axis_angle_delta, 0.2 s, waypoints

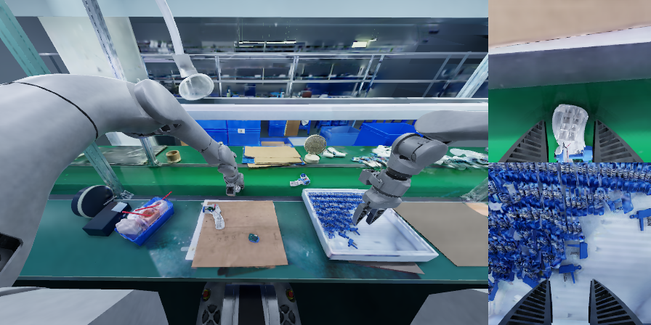R 240 -461 100, -1 -1 -100, 4 -100 1, 48. L 537 70 9, 50 -8 -86, 11 99 -3, 57. Base. Camera -113 27 617, 84 0 -55, 0 -100 0

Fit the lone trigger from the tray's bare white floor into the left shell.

right position: 0.0 0.0 0.0; gripper: 4.8
left position: -0.1 0.0 0.7; gripper: 5.8
base: 0.0 0.0 0.0
